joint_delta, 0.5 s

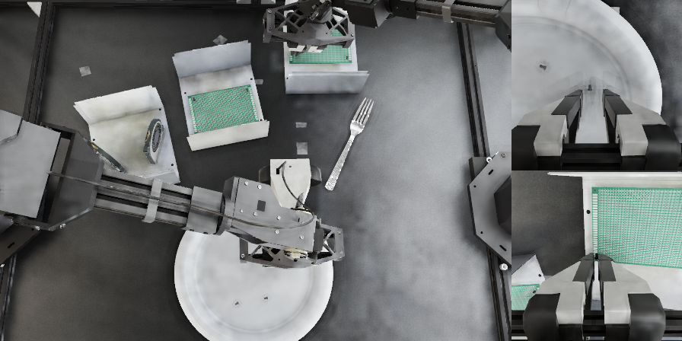R joints -38 27 3 0 48 51, 301 -69 32, 11 16 -98, 3 -99 -16, 3. L joints -9 40 -17 1 67 -100, -70 -49 22, 1 -1 -100, 3 -100 1, 19. Camera -161 11 788, 29 -1 -96, 0 -100 1

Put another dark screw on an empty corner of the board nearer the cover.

R500508505502497499497 L501507506501495499501
